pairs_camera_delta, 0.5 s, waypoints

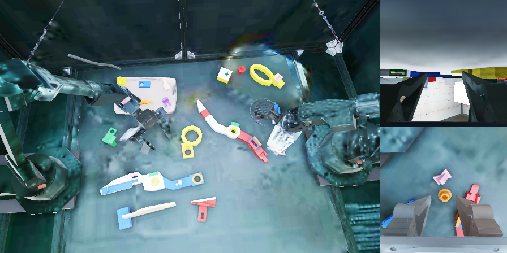R 285 50 784, 0 36 93, -65 71 -28, 41. L -93 56 814, 60 76 25, 71 -65 25, 55. Camera 795, -1 -37 -93

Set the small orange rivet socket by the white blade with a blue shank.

R: position x=-8 y=+7 z=+26 rotation rx=-0.2 ry=+0.4 rz=-0.8 grip=-1 | L: position x=+0 y=+0 z=+0 rotation rx=+0.0 ry=+0.0 rz=+0.1
